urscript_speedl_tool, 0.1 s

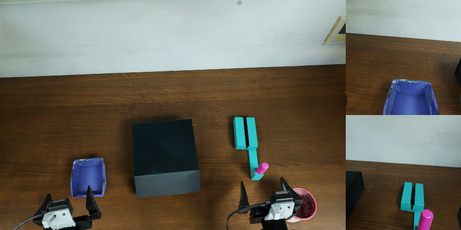R 224 748 192, -9 9 99, 99 -3 10, 103. L -288 770 171, -18 16 97, 98 -3 19, 103. Camera 941, -1 88 47, 100 1 0

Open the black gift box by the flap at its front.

speedl(in_tool([-0.013, -0.067, 0.042, 0.51, -0.24, -0.92]), a=5) # right
rq_move(0) # right
speedl(in_tool([0.000, 0.000, 0.000, 0.00, 0.00, 0.00]), a=5) # left
rq_move(0) # left
